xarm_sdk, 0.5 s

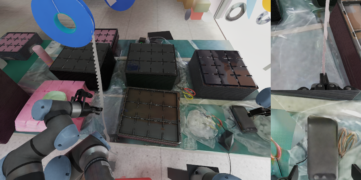R 346 -622 119, 8 1 -100, 12 -99 0, 87. L 309 261 126, 39 -33 -86, -29 -93 22, 2. Camera 66 1 750, 53 9 -84, 9 -99 -4
right.set_servo_cartesian([345.8, -622.3, 119.5, -180.0, -4.8, 7.0])
right.set_gripper_position(849)
left.set_servo_cartesian([309.4, 261.4, 126.4, 165.6, -27.2, -10.8])
left.set_gripper_position(22)

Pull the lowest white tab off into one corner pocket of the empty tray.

right.set_servo_cartesian([345.6, -622.2, 119.4, -179.9, -4.8, 7.0])
right.set_gripper_position(850)
left.set_servo_cartesian([283.2, 274.1, 145.4, 165.6, -27.2, -10.8])
left.set_gripper_position(0)
